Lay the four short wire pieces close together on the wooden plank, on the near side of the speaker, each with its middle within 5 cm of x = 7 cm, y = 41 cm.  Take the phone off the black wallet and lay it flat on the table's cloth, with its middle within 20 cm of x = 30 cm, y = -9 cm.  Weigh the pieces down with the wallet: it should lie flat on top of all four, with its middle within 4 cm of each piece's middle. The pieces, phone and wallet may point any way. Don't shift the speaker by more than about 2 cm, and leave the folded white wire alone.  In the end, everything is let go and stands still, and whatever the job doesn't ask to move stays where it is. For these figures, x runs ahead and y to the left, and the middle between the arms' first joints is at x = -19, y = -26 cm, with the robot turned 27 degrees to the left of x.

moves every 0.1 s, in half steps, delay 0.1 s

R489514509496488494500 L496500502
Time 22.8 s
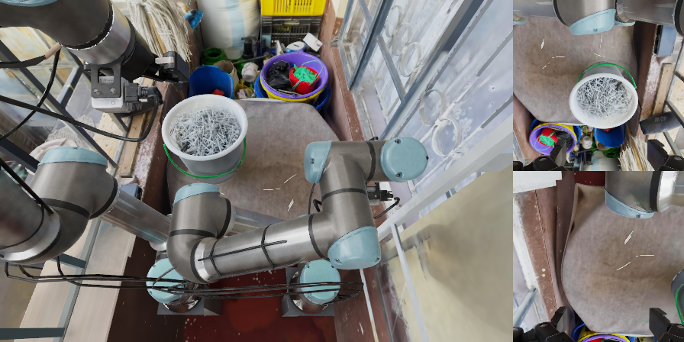C558 R555665351499588547400500497087 L446590352500587549400501498087

R479528516495478488500 L492500501500496500500
R457556533490456477500 L482500505500492500500
R440578548486436469500 L473500508500488500500
R427600563483420463500 L461500509500484500500
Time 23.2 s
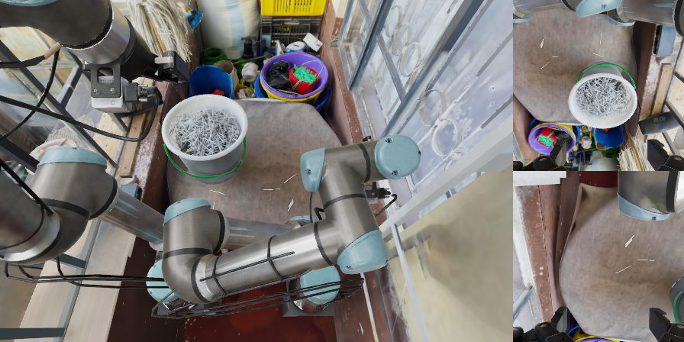C558 R553668352499589545401504488087 L445590352500587549400501497087

R418614574479408458500 L453500510500480500500
R413626582479400458500 L445500512500476500500
R413632586477394458500 L437500511500474500500
R417638588477392460500 L433500511500472500500
